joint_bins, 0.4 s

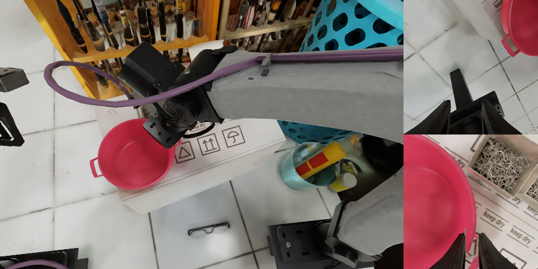R joints 53 105 72 -36 5 5, 261 7 91, 29 23 -93, 72 -69 5, 11. L joints -1 83 71 -84 14 23, 215 267 174, -11 -23 -97, -38 -89 26, 27. Camera 25 -19 539, 42 -10 -90, -11 -99 6

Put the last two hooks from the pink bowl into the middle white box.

110 120 109 156 135 139 18 128 128 128 128 128 128 80
